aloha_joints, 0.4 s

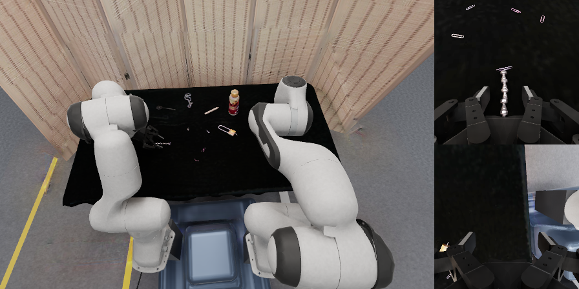R joints -1 -40 1 -154 -1 111 46, 319 -255 288, -5 -2 -100, -100 1 5, 85. L joints 3 31 19 -126 -58 116 111, 467 294 19, -1 -71 -71, -100 0 2, 46. Camera -198 -44 1131, 51 2 -86, 4 -100 0
[0.060, 0.534, 0.329, -2.191, -1.019, 2.016, 1.935, 0.55, -0.012, -0.695, 0.011, -2.690, -0.013, 1.943, 0.796, 1.00]

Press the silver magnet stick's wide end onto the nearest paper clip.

[0.054, 0.489, 0.343, -2.206, -0.992, 2.000, 1.907, 0.77, -0.012, -0.695, 0.011, -2.690, -0.013, 1.943, 0.796, 1.00]
